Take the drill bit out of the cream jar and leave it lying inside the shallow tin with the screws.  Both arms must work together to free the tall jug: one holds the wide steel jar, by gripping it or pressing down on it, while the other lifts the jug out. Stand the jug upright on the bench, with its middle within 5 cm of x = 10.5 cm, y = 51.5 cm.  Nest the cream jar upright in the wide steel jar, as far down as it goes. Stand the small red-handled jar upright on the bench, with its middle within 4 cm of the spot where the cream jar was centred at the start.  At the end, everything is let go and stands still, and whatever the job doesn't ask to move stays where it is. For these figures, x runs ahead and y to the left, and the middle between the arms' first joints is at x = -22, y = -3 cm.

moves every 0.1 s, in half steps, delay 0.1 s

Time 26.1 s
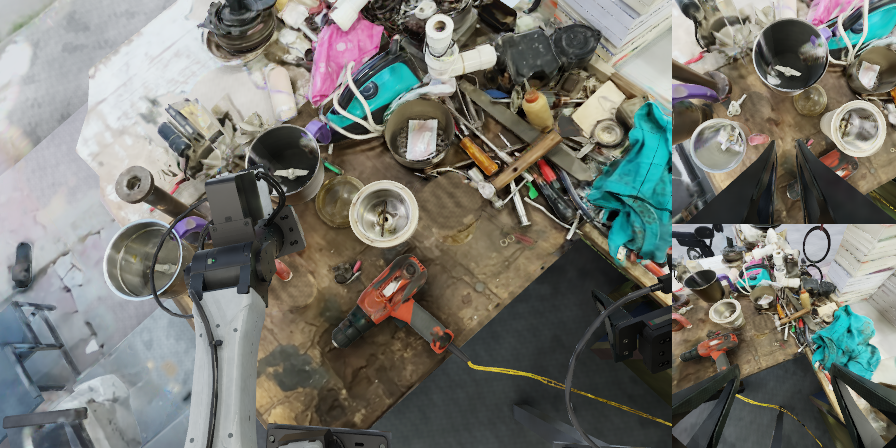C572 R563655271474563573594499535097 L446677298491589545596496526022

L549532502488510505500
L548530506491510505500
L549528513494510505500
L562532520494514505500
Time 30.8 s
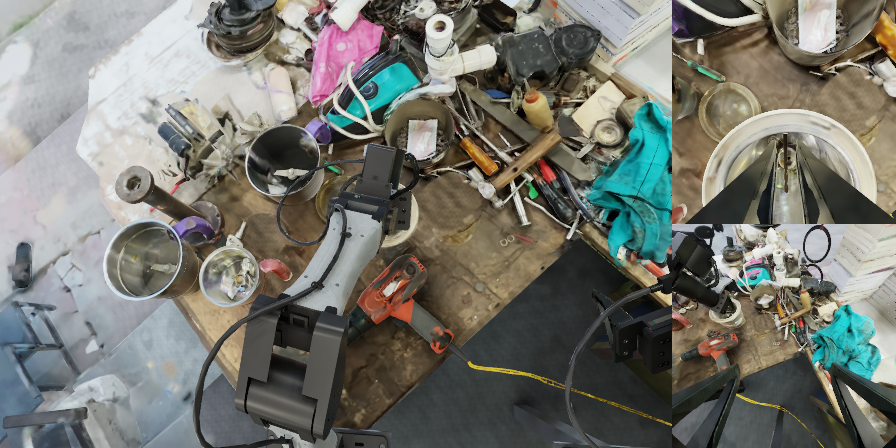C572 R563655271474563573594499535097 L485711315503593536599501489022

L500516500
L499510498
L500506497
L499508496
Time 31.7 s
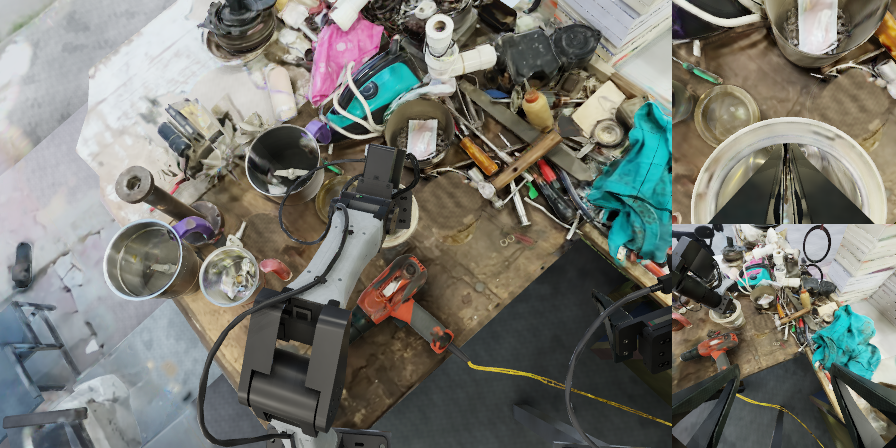C572 R563655271474563573594499535097 L485712316504593536599501489006

L496508493
L496506493
L496506493
L496506493
L498506494
L498506494
L498506494
L498506494
L498506494
L498506494
L498506494
L498474494
L498442494
L498404494
L500364497
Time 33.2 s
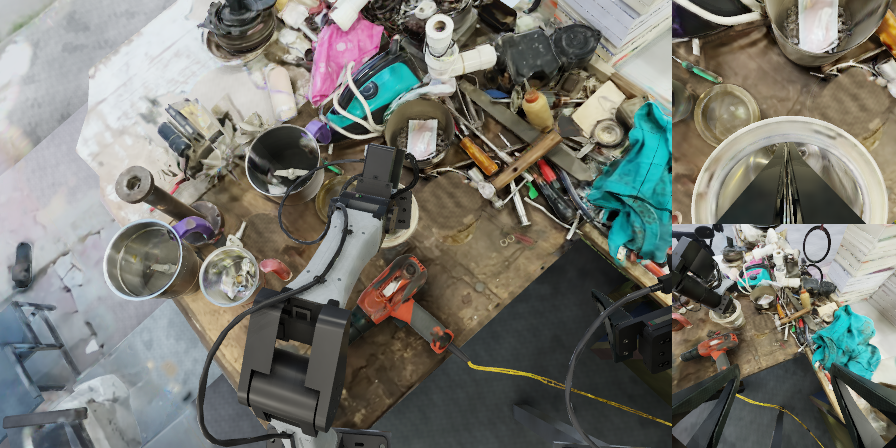C572 R563655271474563573594499535097 L485712314503595532599501489004

L513344534509500498498
L524344558513500497498
L530392572511500498498
L533446569504500499498
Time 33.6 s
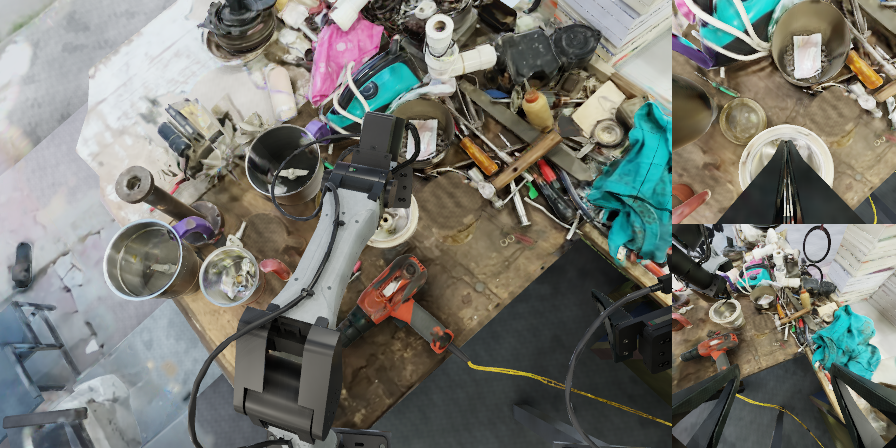C572 R563655271474563573594499535097 L487691324505591540599500489004

L534500563498500501498
L527516543
L530500550
L539482567507500499498
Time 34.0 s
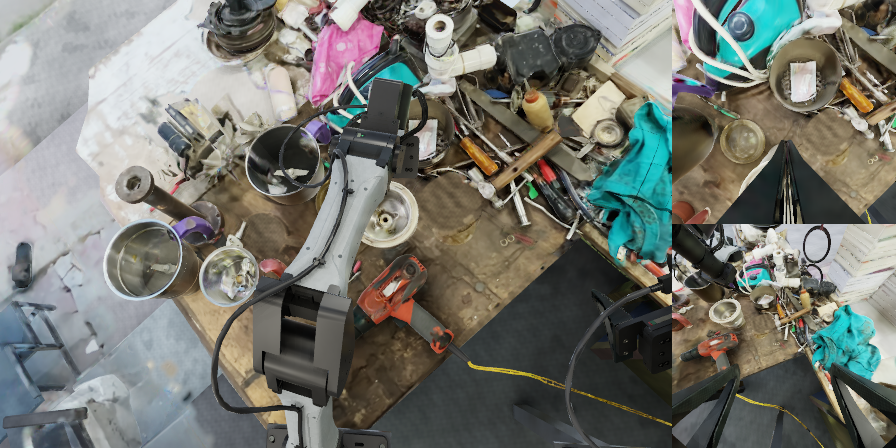C572 R563655271474563573594499535097 L489695332504593537599500489004

L548476586511500498498
L540482561509500498498
L536500554506500500498
L533514551504498499498
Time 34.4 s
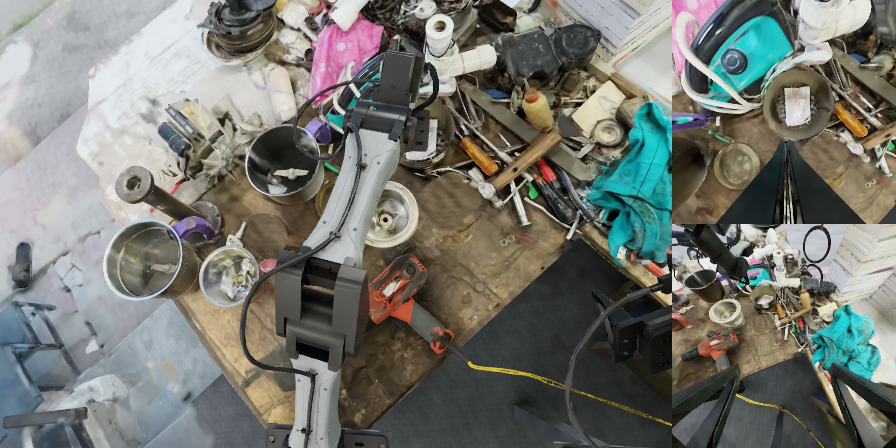C572 R563655271474563573594499535097 L494696345506591541599499488004

L539520567507498499498
L533514551507498499498
L529526536
L522536526
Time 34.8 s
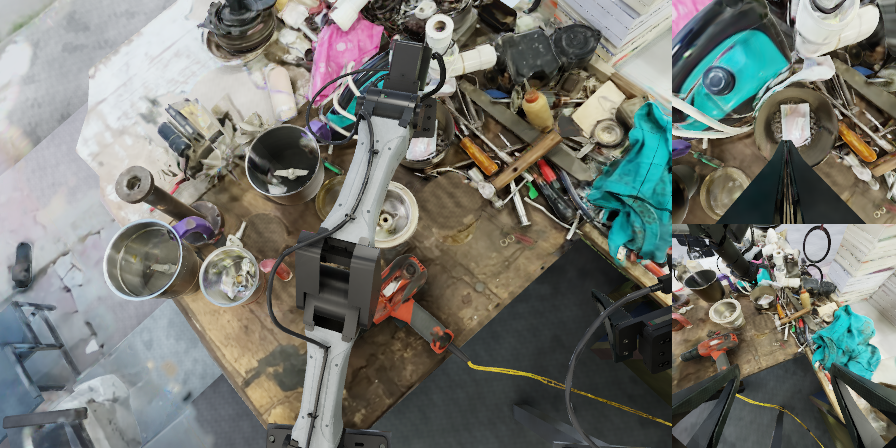C572 R563655271474563573594499535097 L497703354506590543599499487004

L523544533
L523536533507496499498
L522528531510496499498
L521512530511496498498
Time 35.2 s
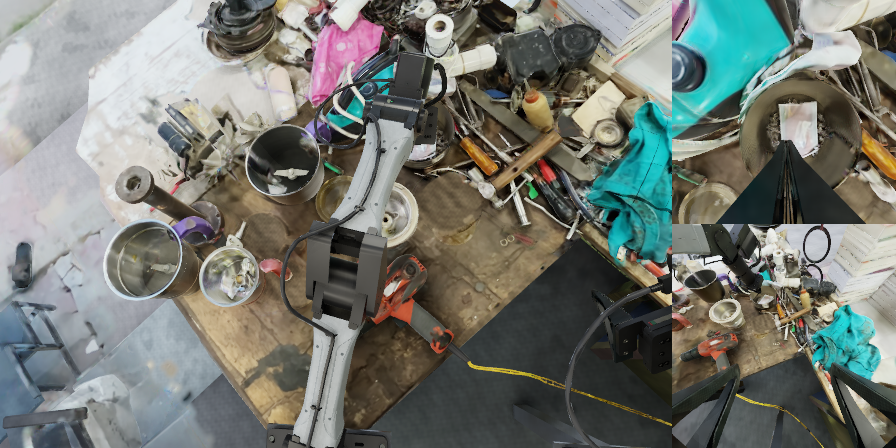C572 R563655271474563573594499535097 L498716355505592538599500487004

L522506531514496498498
L521516527511496498498
L518522521510496499498
L517514520510496499498
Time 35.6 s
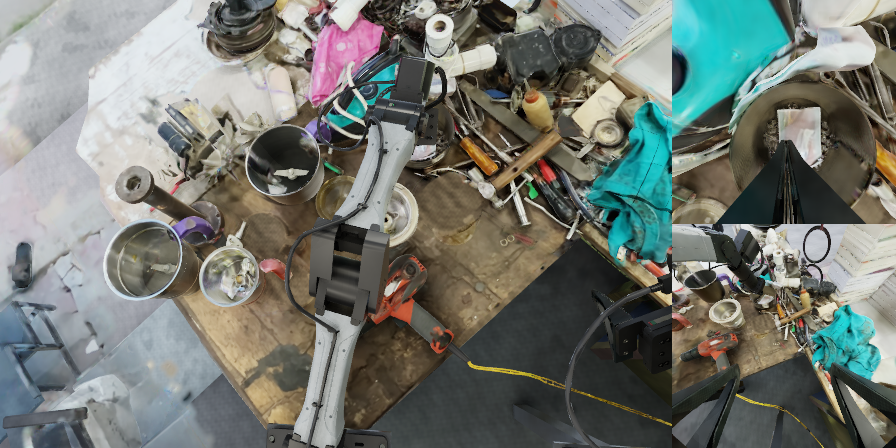C572 R563655271474563573594499535097 L498721357506591540599500487004

L517504520510496499498
L517504517509496498498
L515510514507496499498
L516510512507496499498
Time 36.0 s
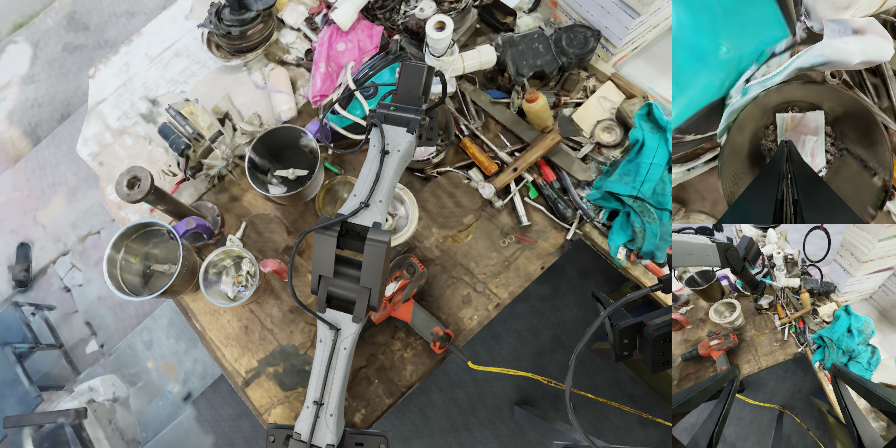C572 R563655271474563573594499535097 L499723358506591542599499487004

L515504511507496499498
L515502508506496500498
L515498508
L515496508
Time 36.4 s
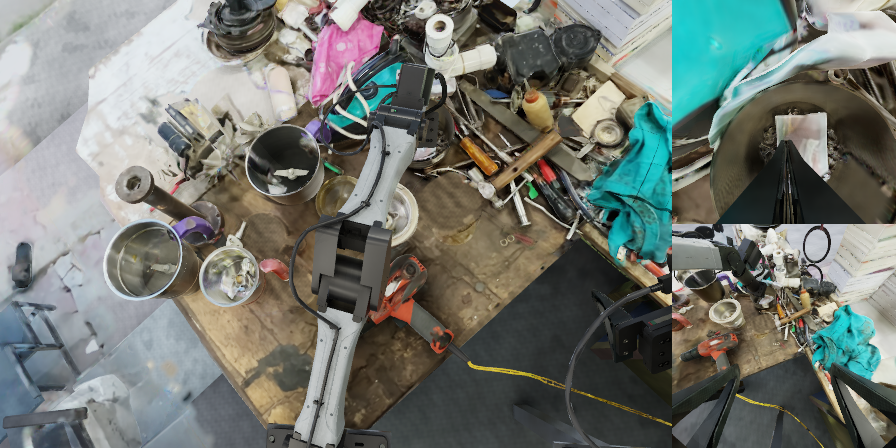C572 R563655271474563573594499535097 L499724358506590542599499487004

L514494509506496500498
L515490511506496500498
L514488509507498499498
L510486512507498499498
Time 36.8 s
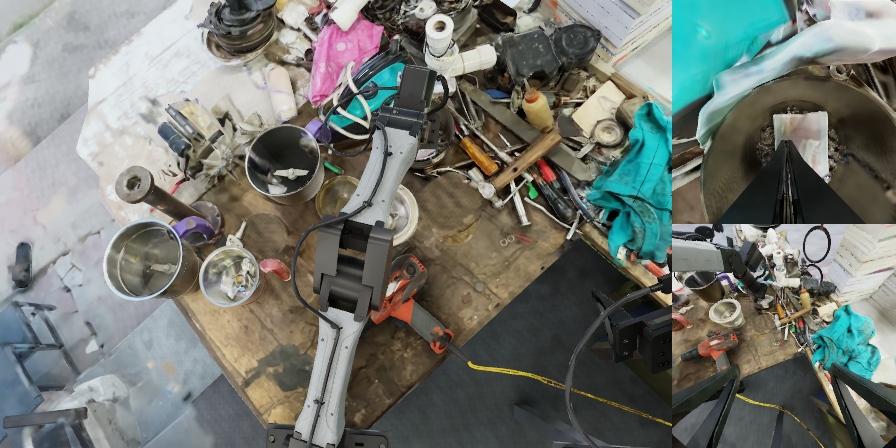C572 R563655271474563573594499535097 L500725358505591542599500488004

L504484510
L498486507
L497488505
L498488504
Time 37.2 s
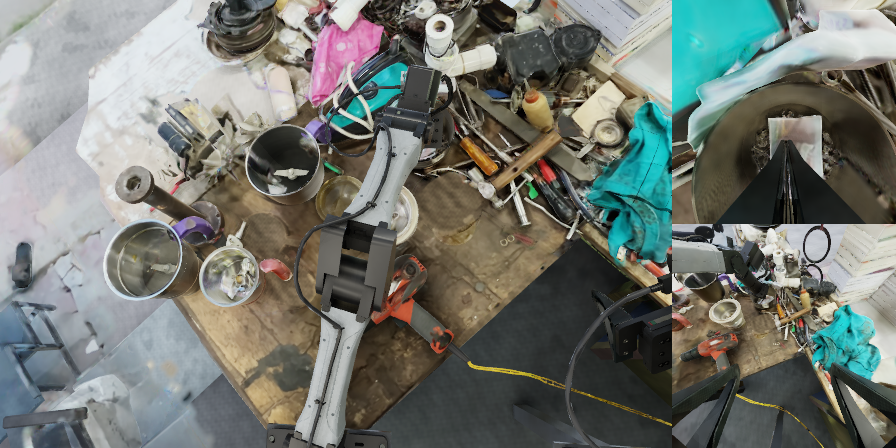C572 R563655271474563573594499535097 L501725359505590544599500489004

L498490504
L500490503
L500490503
L500490503
L500490503
L500490503
L501490502
L501490502
L501492502
L501492502
L501492502
L501492502
L501492502
L501492502
L501492502500500500518
L501492502500500500518
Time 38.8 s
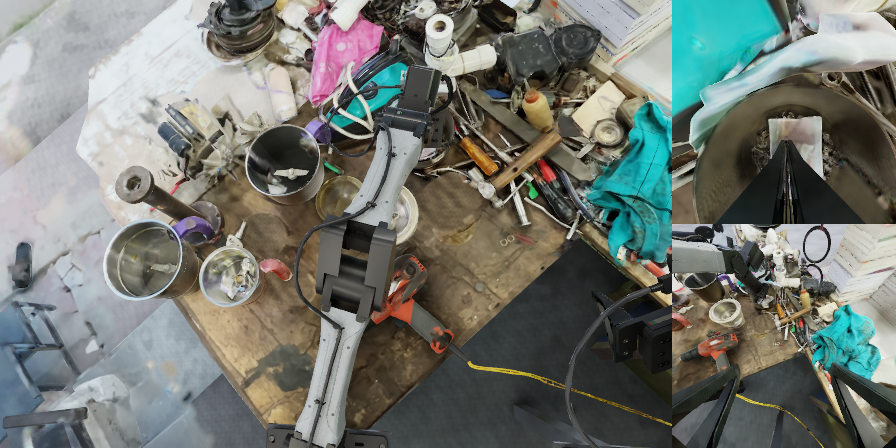C572 R563655271474563573594499535097 L501725359505590544599500489005

L500494500500500500514
L498504494
L496508493
L498508491
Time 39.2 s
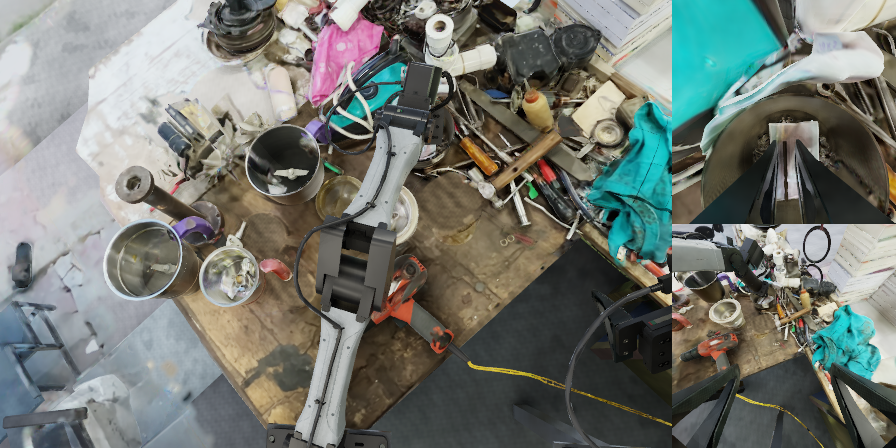C572 R563655271474563573594499535097 L501723360506589546599499489020

L497480484
L496452477
L495410467
L495376464
L491366453
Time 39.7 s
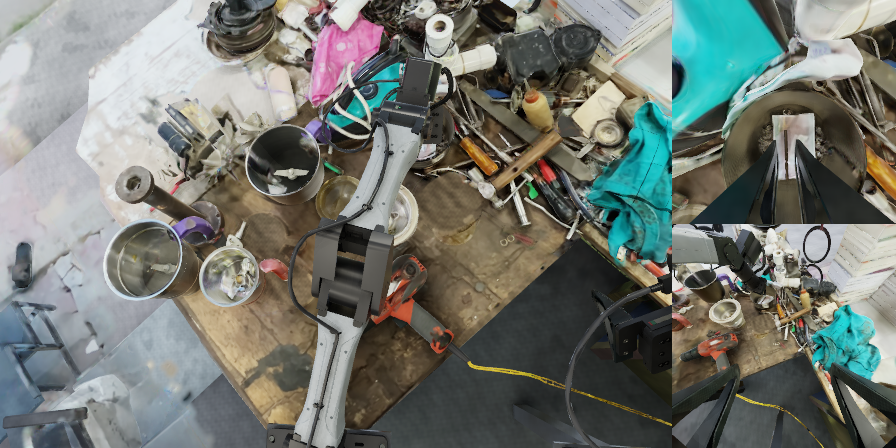C572 R563655271474563573594499535097 L500715358505589545599500489020

L486374441
L472406416490500501528
L460430402486502502528
L451466397483502502516
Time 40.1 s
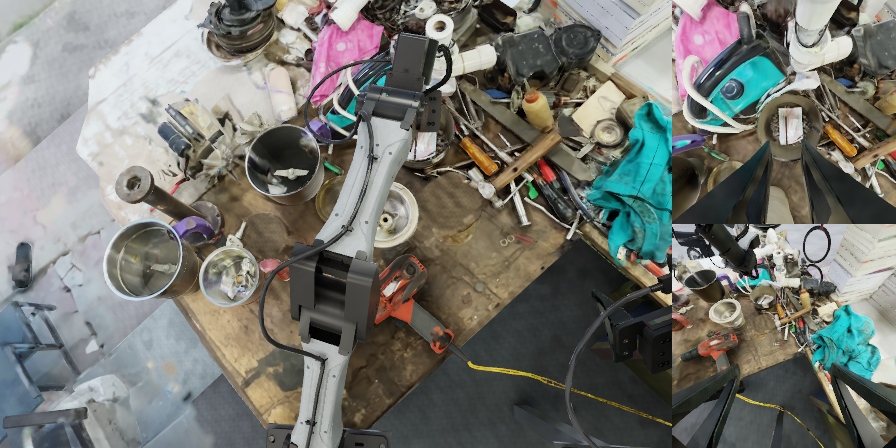C572 R563655271474563573594499535097 L497689348506588547599499489047

L451484407486502499500
L448498418487502498500
L446508425490504498500
L451510431493506495500
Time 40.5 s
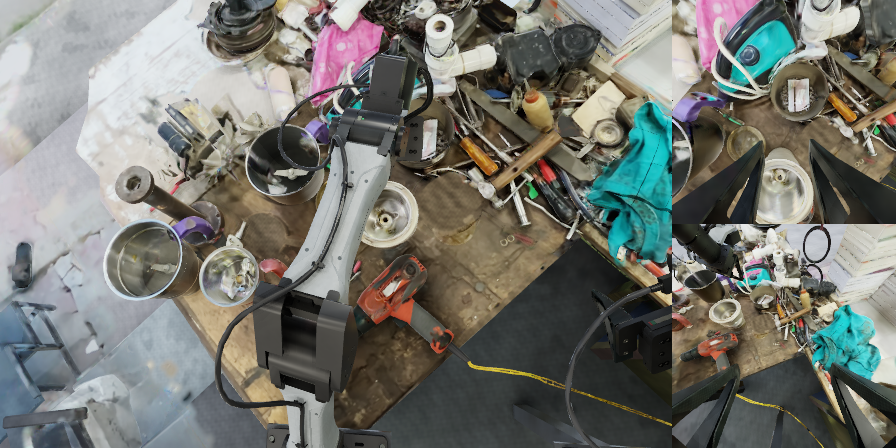C572 R563655271474563573594499535097 L490685334504591541600500490048

L455510433498508494500
L458516439499508493500
L460524442499508493500
L464528449499508493500
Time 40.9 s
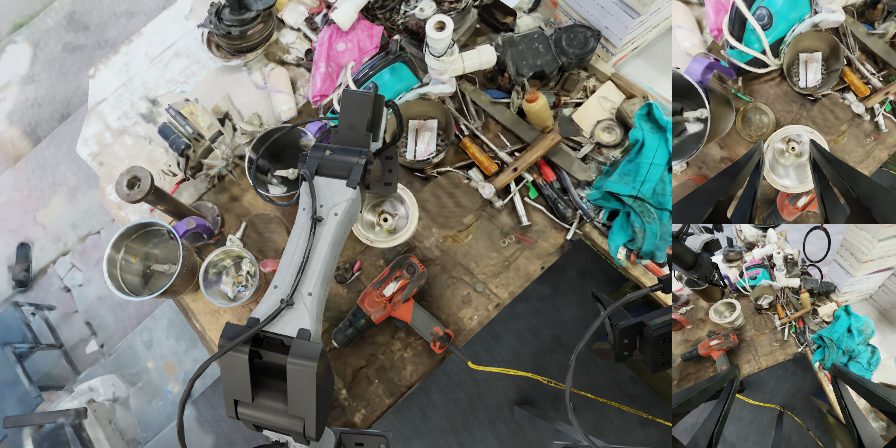C572 R563655271474563573594499535097 L480687320505593537600498490048

L477526467500508494500
L485526476500508494500
L490528482503508495500
L489532478500506494500
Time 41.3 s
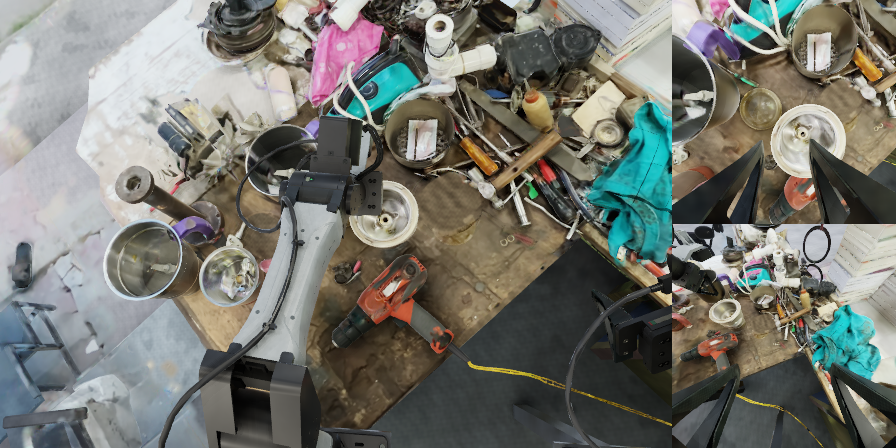C572 R563655271474563573594499535097 L475689314506593535599498490048

L489530481500506494500
L492522488502506496500
L495520491503506495500
L496518493502506496500
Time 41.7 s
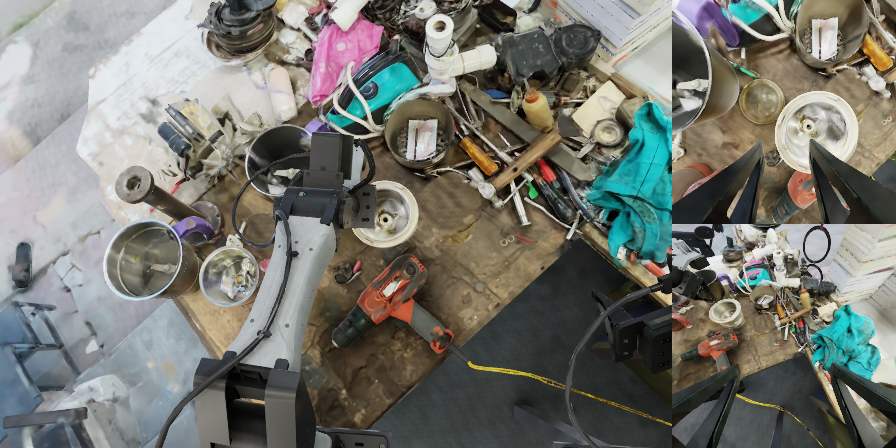C572 R563655271474563573594499535097 L473693310507594534599497489048

L495518491500504494500
L495518491500504494500
L495520488500504494500
L499516493500504494500
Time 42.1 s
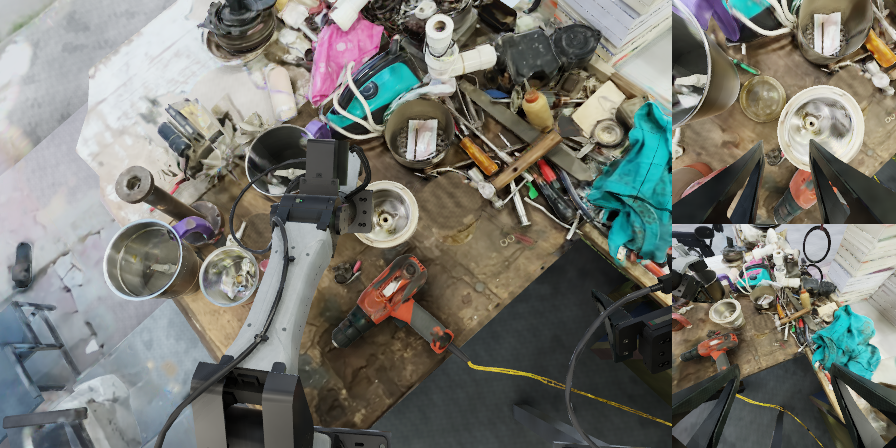C572 R563655271474563573594499535097 L472694309507594534599497489048

L502512499502506496500
L503510500502506496500
L503510500502504496500
L503512497
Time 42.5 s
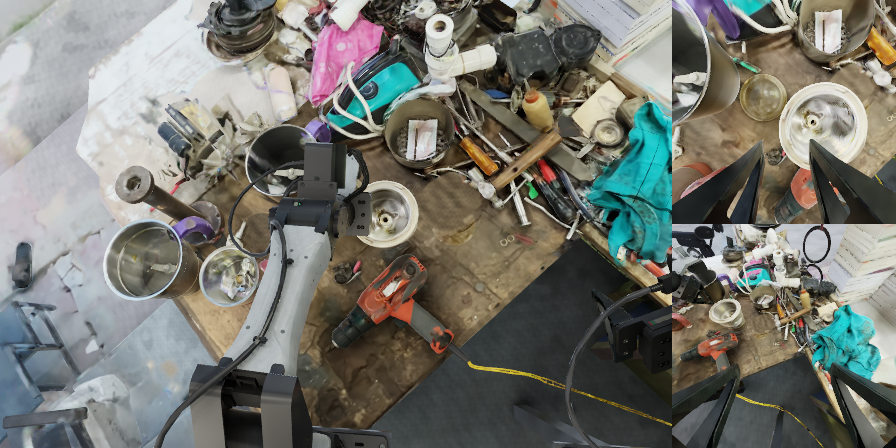C572 R563655271474563573594499535097 L471695308507594534599497489048

L503512497
L502508499
L501504502
hold
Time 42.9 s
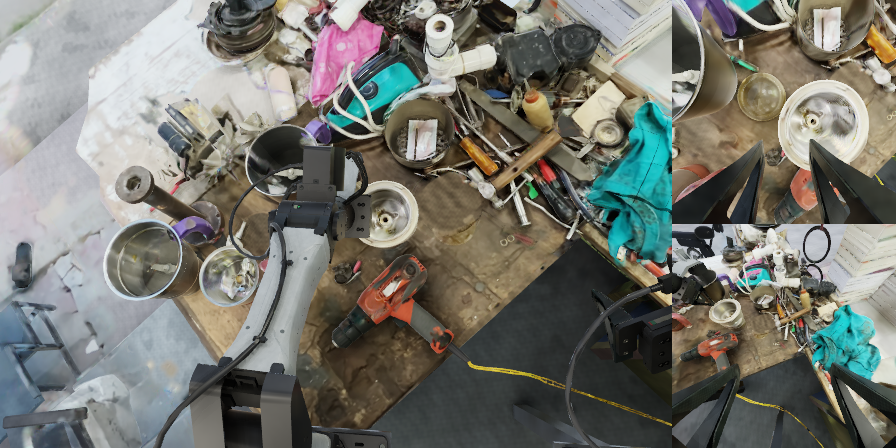C572 R563655271474563573594499535097 L471696308509593535599495488048

hold
hold
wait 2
L500520506
L498538513
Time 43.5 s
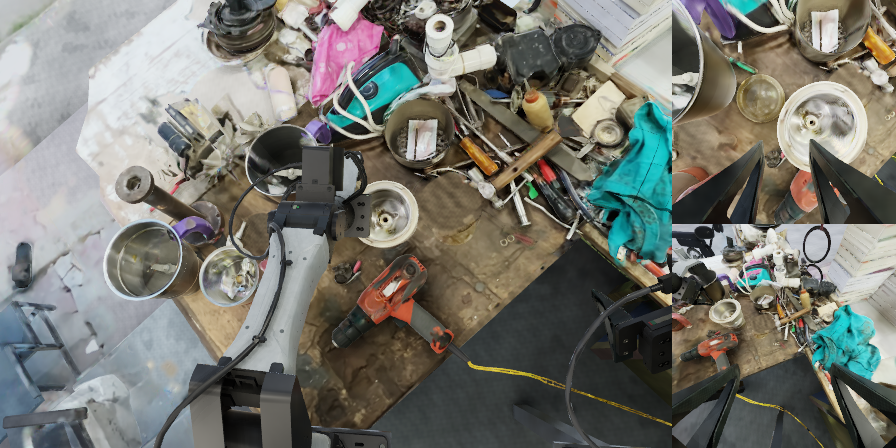C572 R563655271474563573594499535097 L472696308510593535599495487048

L498536513
L499548514
L502556514
L502560514493500501500
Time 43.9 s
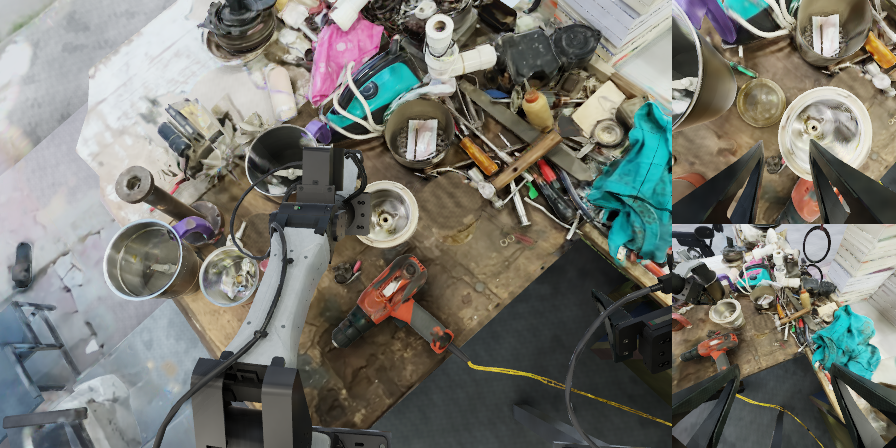C572 R563655271474563573594499535097 L471698310510592537599495487048

L502550509493500501500
L502544509
L502540509
L502544506
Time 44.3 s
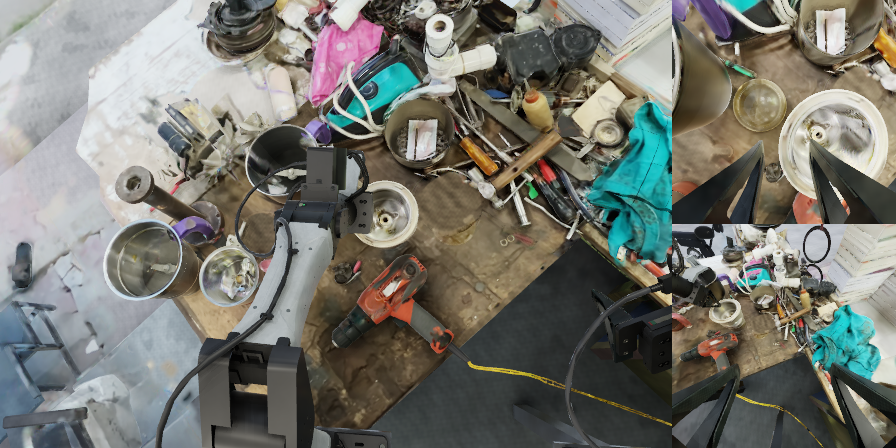C572 R563655271474563573594499535097 L472702312510592537599495487048

L503546503493500501500
L503546503493500501500
L504546505493500501500
L504542502493500501500
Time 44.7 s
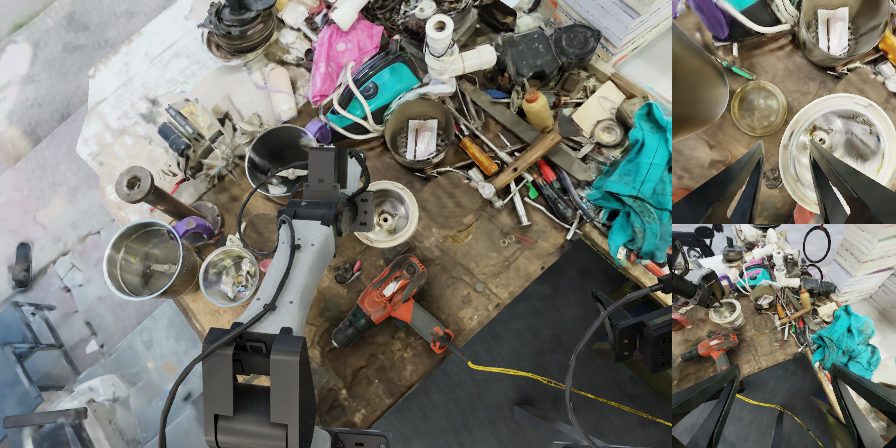C572 R563655271474563573594499535097 L472705313510592537599495487048

L503536500493498501500
L503530497493500501500
L503530497493500501500
L502530496493500501500
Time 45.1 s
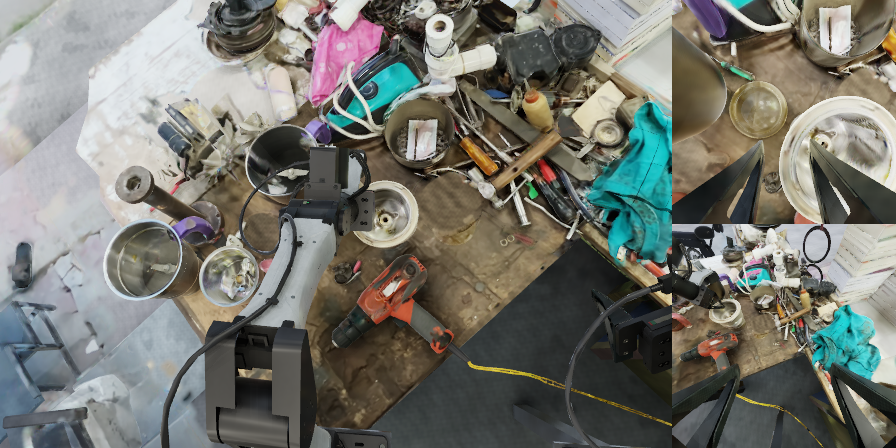C572 R563655271474563573594499535097 L472706314510592537599495487048

L502530496493500501500
L502526496493498501500
L503514497497500500460
L502504499500498500460
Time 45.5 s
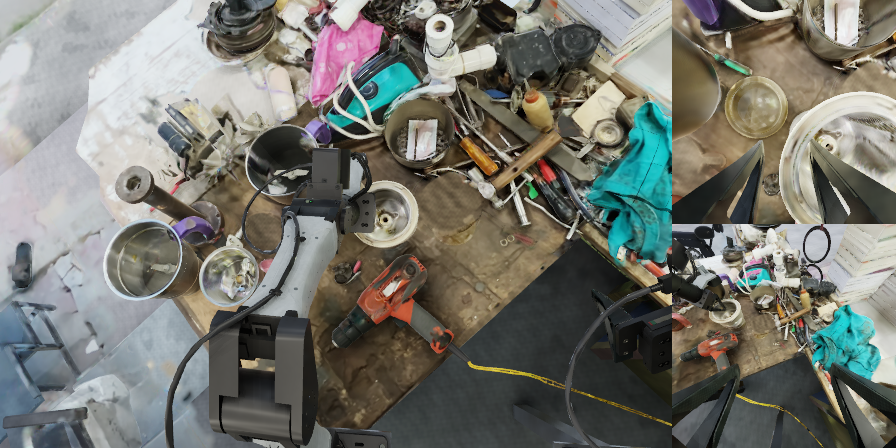C572 R563655271474563573594499535097 L472709313510593535599494487039

L500498500500498500471
L497498500501498502482
L497500500501498502481
L497500500501498502481
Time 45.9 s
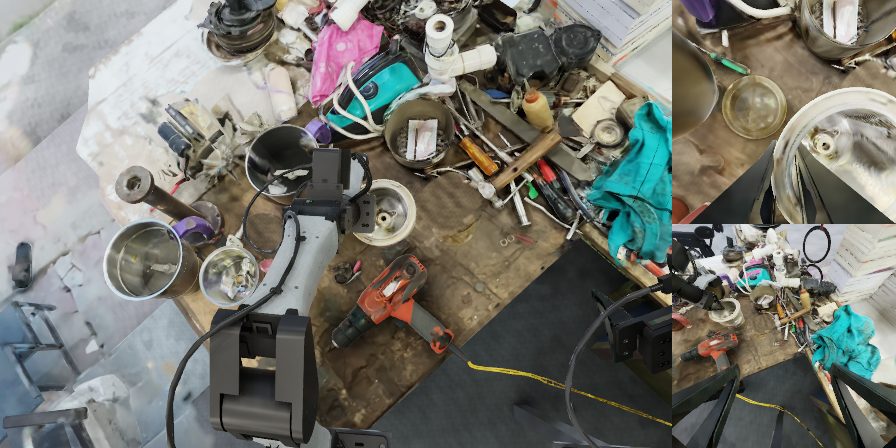C572 R563655271474563573594499535097 L472710313510593534599494487020

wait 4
L497472500
L496444501
L493406504500496500490
L488370505501494502490
L485332516507488499490
L488352516511490498490
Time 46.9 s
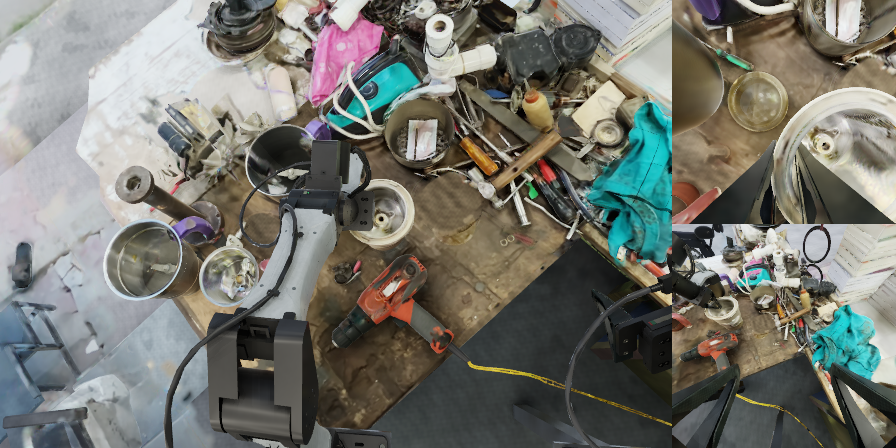C572 R563655271474563573594499535097 L471704313508595530599495488020

L479350510509484498490
L466356503503480497490
L453342507502476499490
L429346519504472499490
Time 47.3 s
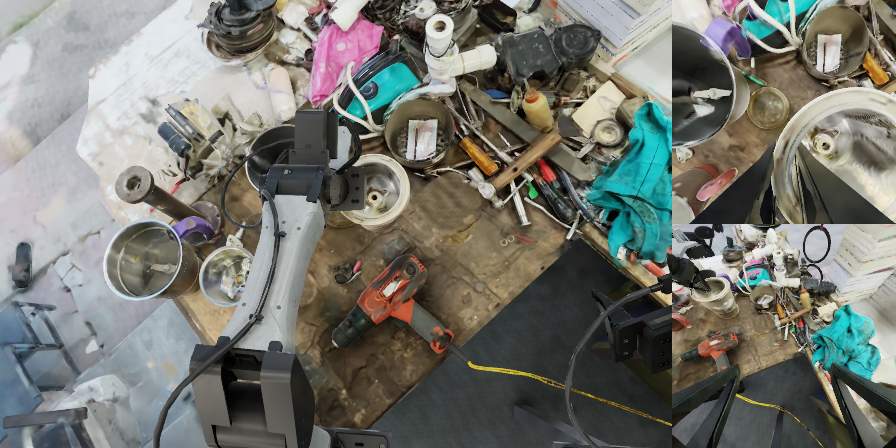C572 R563655271474563573594499535097 L469686317507594534600495494020

L411370522502470499490
L404424517494472500490
L404472515489476499490
L416494510489482499490
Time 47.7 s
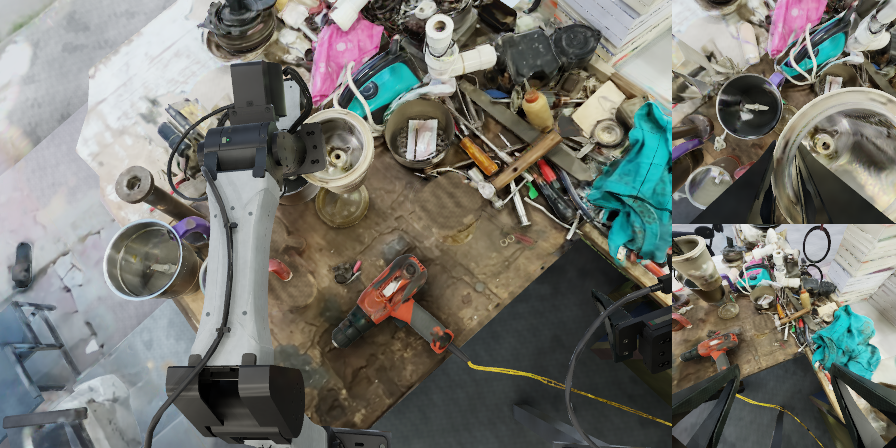C572 R563655271474563573594499535097 L453667325501592539599495511020

L421494516493486498490
L423482524499488498490
L426476527503490500490
L448476519503494500490
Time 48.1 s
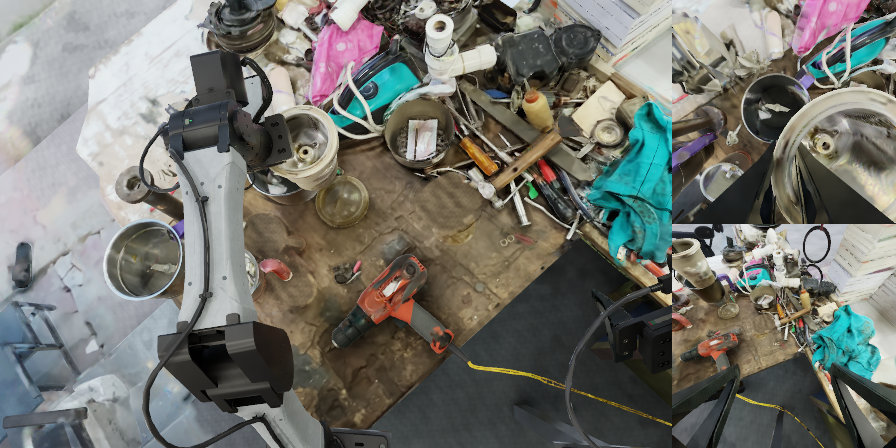C572 R563655271474563573594499535097 L441670328498594534598495520020

L458480513503498500490
L467480510503500500490
L465478512503500500490
L465478512503498500490
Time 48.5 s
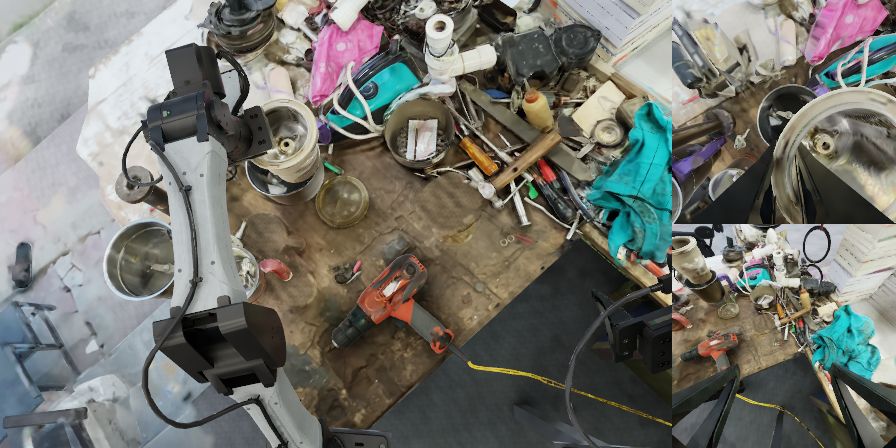C572 R563655271474563573594499535097 L434671331496594534597495525020

L471478509
L478478506
L484478503503502500490
L484478503504500499490
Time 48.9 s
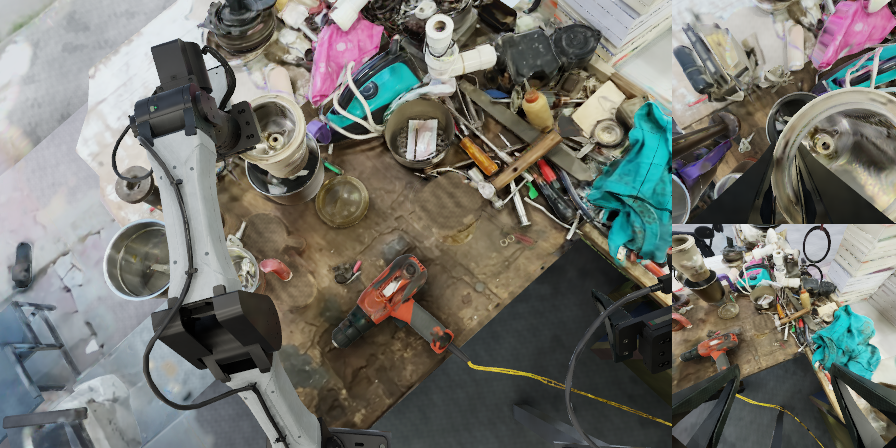C572 R563655271474563573594499535097 L429671333495594534596496527020

L483478504
L481478506
L487476503
L493476501
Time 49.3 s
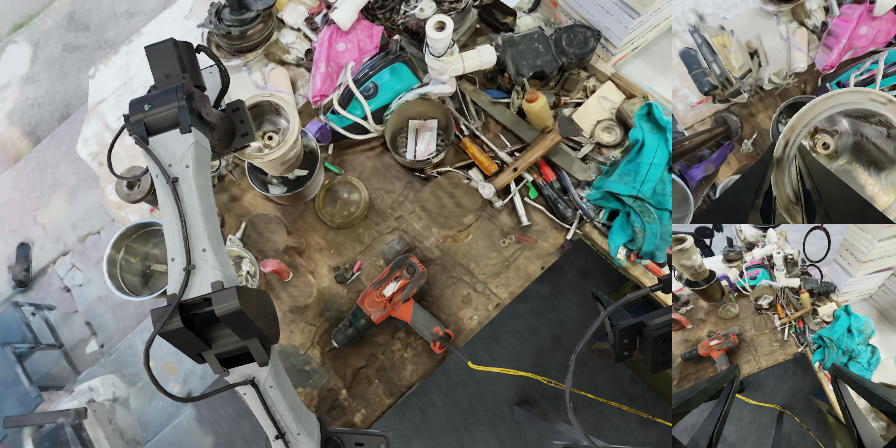C572 R563655271474563573594499535097 L427672334494594534596496529020

L499476498
L500474500
L500476500
L500476500
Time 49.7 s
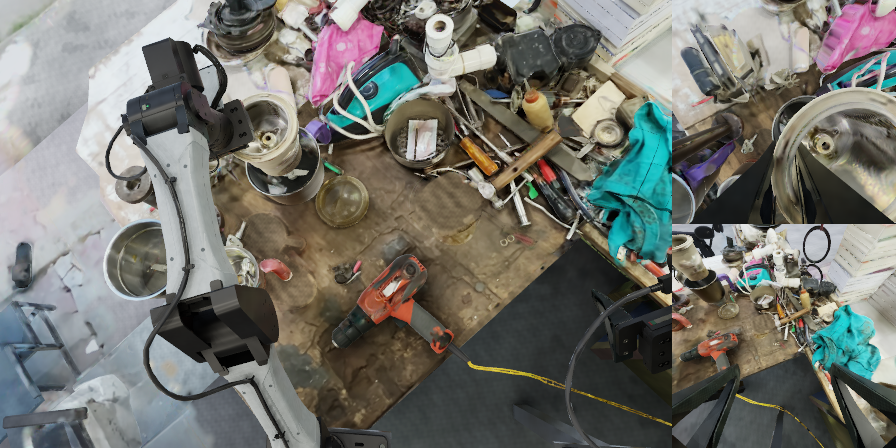C572 R563655271474563573594499535097 L426671334494594534596496528020

L500478500
L502486499
L503490500
L504496499
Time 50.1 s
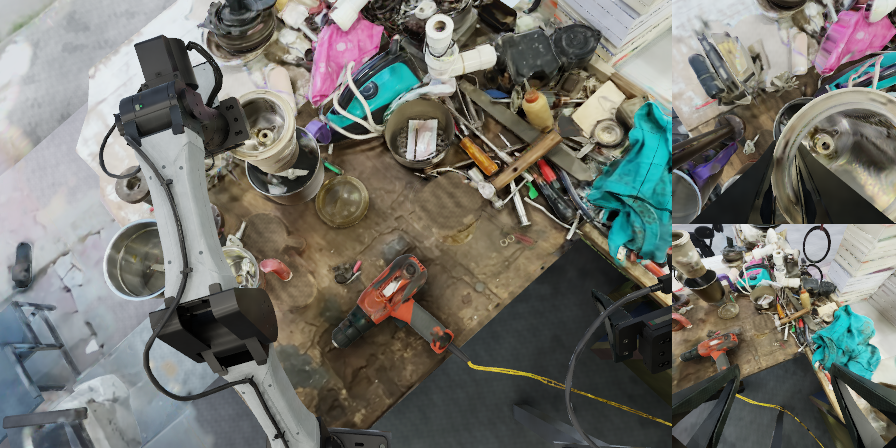C572 R563655271474563573594499535097 L426669334494593535596495527020

L503496500
hold
hold
hold
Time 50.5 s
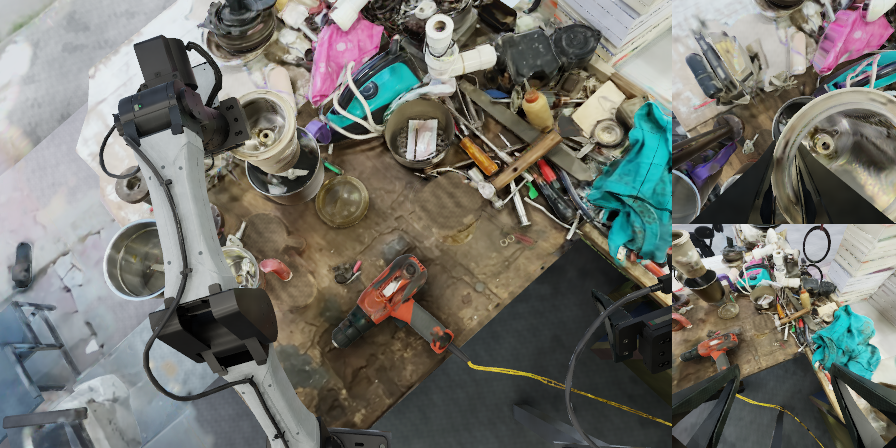C572 R563655271474563573594499535097 L426669334496593535596494527020

hold
L499526498
L499554496
L499572496
L495550504508498503490
L493512519519498507490
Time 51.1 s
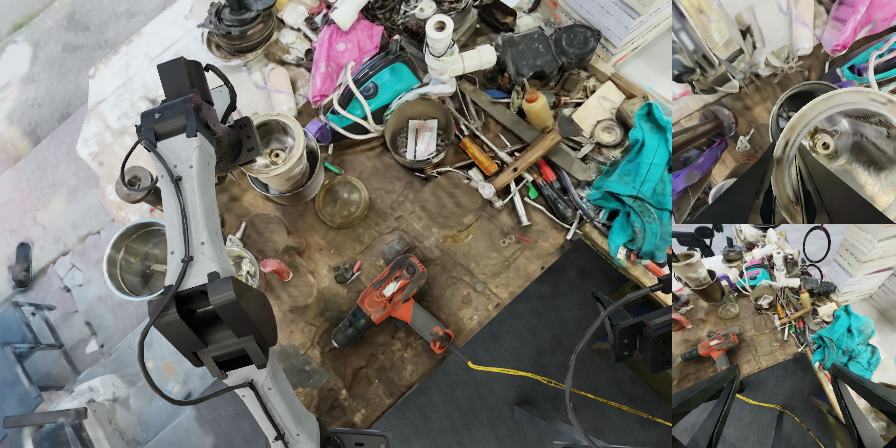C572 R563655271474563573594499535097 L427684331498596526596494527020

L491478521522500507490
L493472517521498506490
L493476514518498506490
L497484508515500505490
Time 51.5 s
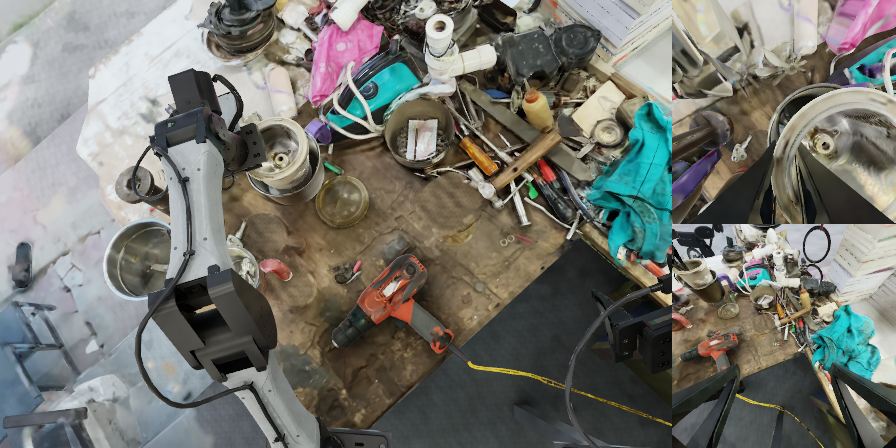C572 R563655271474563573594499535097 L427689333497595530596494527020

L497488505512500505490
L497492503511498504490
L497498503508498503490
L497502500505498503490
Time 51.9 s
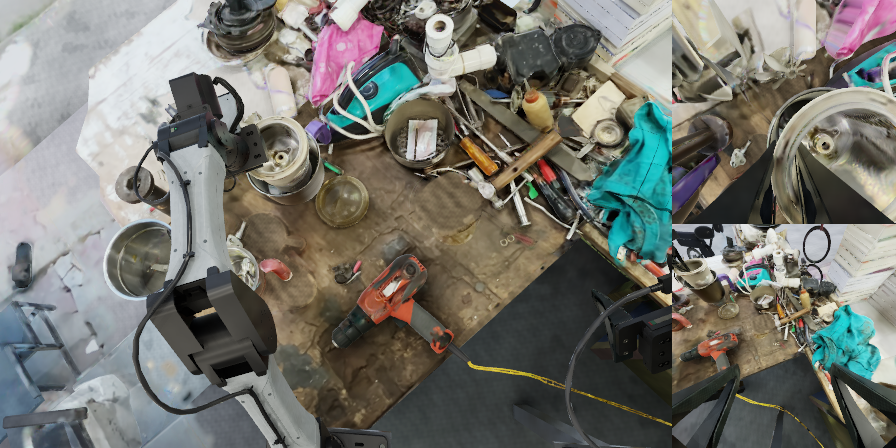C572 R563655271474563573594499535097 L427690333497594533596494527020

L499508498
L499508496
L499506496
L498506494
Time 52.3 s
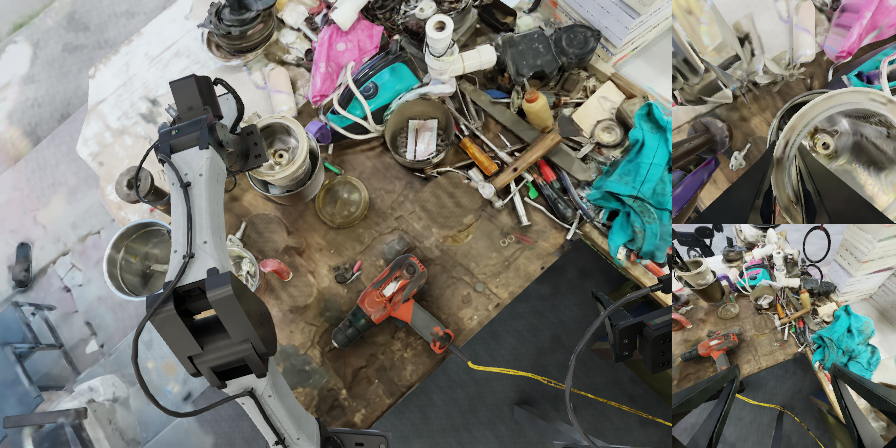C572 R563655271474563573594499535097 L427690334496594535596494527020

L499506493
L499506493
L499508493
L498506494
L499506496
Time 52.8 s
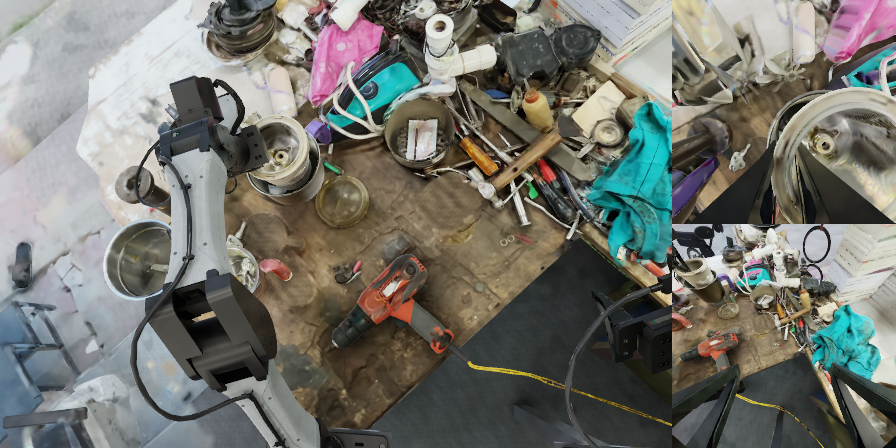C572 R563655271474563573594499535097 L427690334496593536596494527020

L499506496
L499506496
L499506496
L499506496
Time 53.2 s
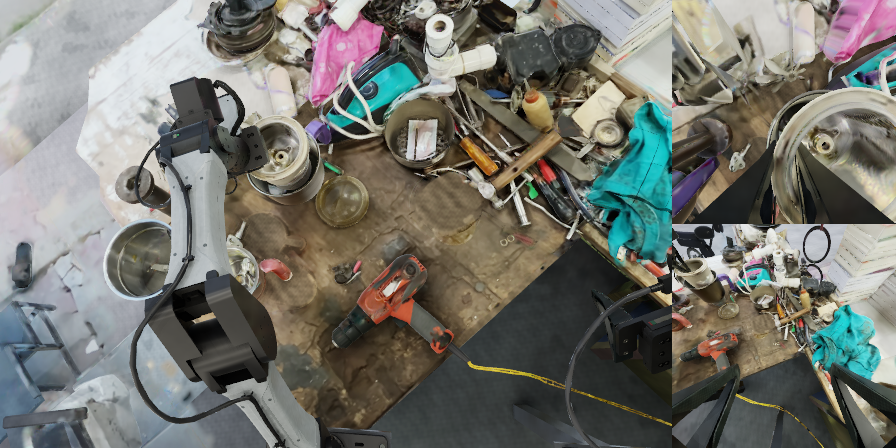C572 R563655271474563573594499535097 L427690334496593536596494527020

L500506497
L500506497
L500506497
L500506497
L500506497
L500506497
L500506497
L500504497
L500506497
L500504497
L499504496
L499504496
L499504496
L500504497
L500504497498500501523
L500504497498500501523
L499504498498500501520
